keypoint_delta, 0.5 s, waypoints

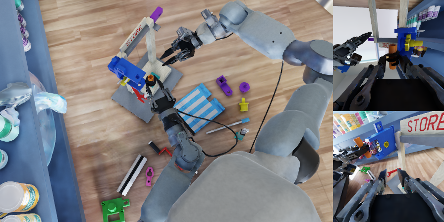R -11 1103 508, -82 42 -39, -31 23 92, 30. L -55 1050 412, -43 -1 90, -90 -1 -43, 34. Camera 1433, 0 96 27, 100 0 0

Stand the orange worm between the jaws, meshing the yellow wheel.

R500500500501499496499501504 L498518496512505501448503475
